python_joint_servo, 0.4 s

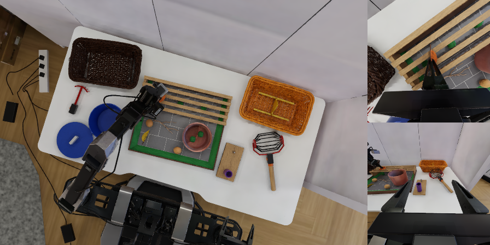R joints 1 1 -2 2 -2 -1, 119 -340 207, 100 -5 0, -5 -100 1, 98. L joints -21 146 -121 35 -5 7, 512 103 87, 44 -27 -86, -52 -86 0, 0. Camera 395 -37 1415, 3 1 -100, 27 -96 0
right.servo_j([0.016, 0.013, -0.028, 0.028, -0.041, -0.010])
right.gripper.move(0.098)
left.servo_j([-0.370, 2.544, -2.106, 0.613, -0.087, 0.119])
left.gripper.move(0.000)

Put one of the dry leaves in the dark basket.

left.servo_j([-0.330, 2.557, -2.333, 0.838, -0.102, 0.158])
